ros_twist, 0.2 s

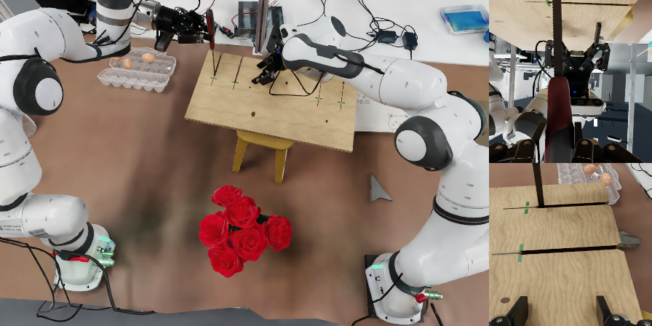R 619 -3 257, 11 64 -76, 98 -17 0, 71. L 624 157 418, -15 -98 -16, 99 -14 -5, 30. Camera -206 -18 1196, 44 3 -90, 9 -100 2

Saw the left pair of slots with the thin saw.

right_twist: {linear: {x: 0.000, y: 0.000, z: 0.000}, angular: {x: 0.00, y: 0.00, z: 0.00}}
right_gripper: {position: 0.070}
left_twist: {linear: {x: 0.009, y: -0.001, z: 0.021}, angular: {x: 0.00, y: -0.04, z: 0.00}}
left_gripper: {position: 0.000}
